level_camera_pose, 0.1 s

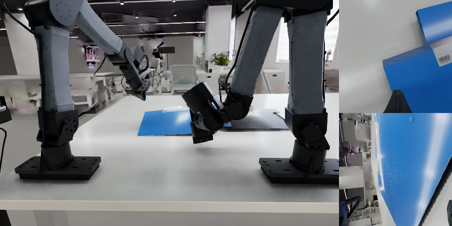R 86 208 627, -12 30 95, 15 95 -28, 98. L -122 166 837, 22 78 59, 94 0 -35, 0. Camera 284, -1 28 96, 100 2 0
R521552407488530595515595472098 L469542459522578559594500465000

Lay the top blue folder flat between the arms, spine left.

L472549462522578558594500465000
